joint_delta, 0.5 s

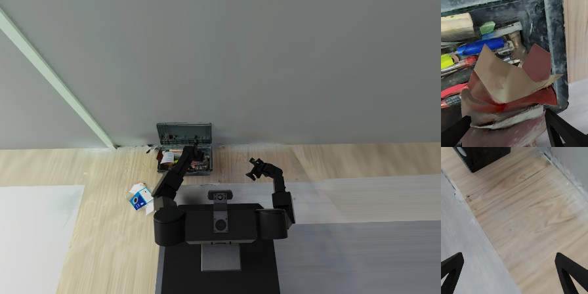R joints -15 24 4 -71 -17 59 42, 442 -226 183, 36 53 -76, 82 -57 0, 98. L joints 37 -16 -39 64 45 12 -77, 515 142 200, 10 -21 -97, -21 -96 19, 71. Camera -141 19 1571, 48 -2 -88, -2 -100 2

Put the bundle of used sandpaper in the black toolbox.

R500500500500500500500502 L532527494371504437568494
